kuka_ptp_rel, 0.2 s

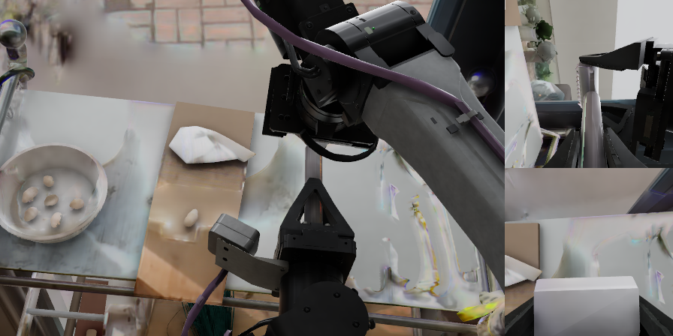R joints 27 120 123 -69 18 34, 458 -132 125, 48 -10 -87, -19 -98 1, 60. L joints -65 122 77 44 -58 -91, 359 -115 126, 99 -12 -1, 1 -1 100, 16. Camera -6 2 714, 56 -8 -82, -5 -100 6

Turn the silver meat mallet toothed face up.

R: PTP_REL {A1 0.02, A2 -0.03, A3 -0.10, A4 0.11, A5 0.00, A6 -0.02}
R: GRIP(44.7)
L: PTP_REL {A1 0.00, A2 0.00, A3 0.00, A4 -0.03, A5 -0.05, A6 0.00}
L: GRIP(0.0)
